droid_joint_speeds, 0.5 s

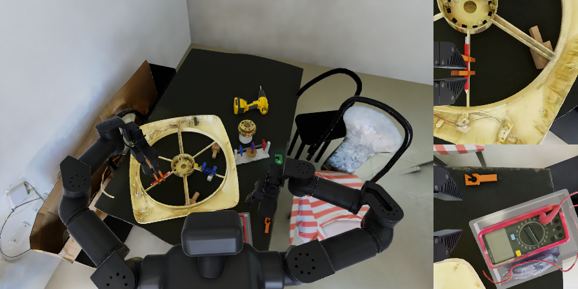R joints -95 -77 102 -134 0 -12 81, 292 -193 121, -5 12 -99, 34 93 10, 44. L joints -114 45 -128 -69 27 -35 -82, 469 271 152, -17 -14 -98, -62 79 0, 15. Camera -105 -22 1185, 57 -1 -82, -4 -100 -2

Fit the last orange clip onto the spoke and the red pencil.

[0.08, -0.21, 0.09, -0.09, 0.30, -0.17, -0.01, 0.57, 0.00, 0.00, 0.00, 0.00, 0.00, 0.00, 0.00, 0.87]
